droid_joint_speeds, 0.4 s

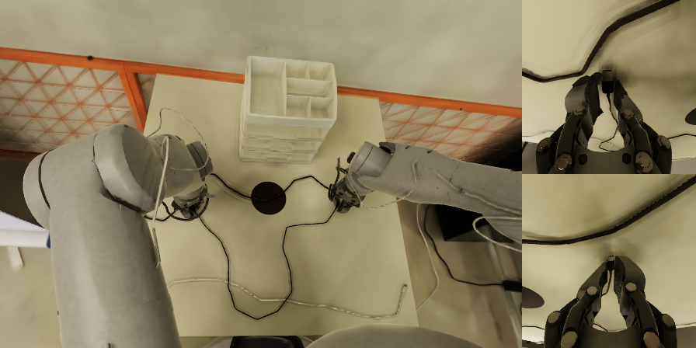R joints 11 -87 -63 -59 102 37 21, 473 -131 13, 0 0 -100, -48 -88 0, 7. L joints -17 -68 70 -75 -97 24 -18, 429 293 15, 0 0 -100, 58 -82 0, 13. Camera 125 211 863, 44 -11 -89, 2 -99 14

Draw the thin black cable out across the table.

[0.63, 0.33, 0.13, -0.93, 0.38, 0.12, -0.55, 1.00, -0.67, 0.30, 0.08, -0.79, -0.13, 0.16, 0.32, 1.00]
